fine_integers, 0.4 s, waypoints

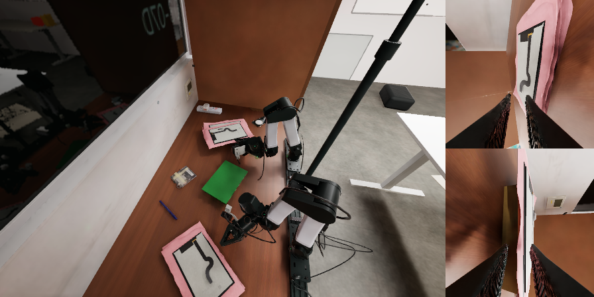R 340 -283 67, 79 -55 -26, 15 -24 96, 32. L 296 292 79, 65 69 -32, -20 -25 -95, 21. Camera 257 492 835, 15 -67 -73, -98 -21 0
33956,-28336,6699,17301,7838,7421,3239,29638,29204,7913,-18043,6875,-5332,2051

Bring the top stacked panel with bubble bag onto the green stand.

35121,-30603,6684,17311,7918,7426,3232,29621,29228,7913,-18040,6873,-5325,2168
